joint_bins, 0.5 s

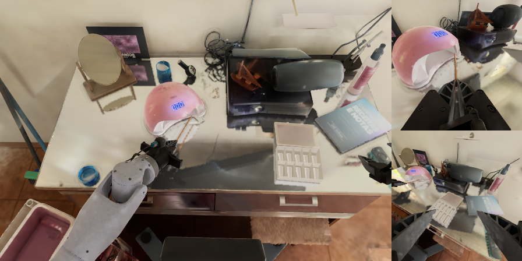R joints 11 33 -11 -120 65 33 31, 355 -394 229, 74 30 -59, 39 -92 2, 82. L joints 90 -55 -68 -107 -33 30 2, 486 119 30, 78 -39 -48, -44 -90 0, 3. Camera 13 5 860, 53 5 -84, 3 -100 -4

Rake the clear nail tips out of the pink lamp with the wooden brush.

128 128 128 128 128 128 128 254 115 131 134 151 129 124 111 0
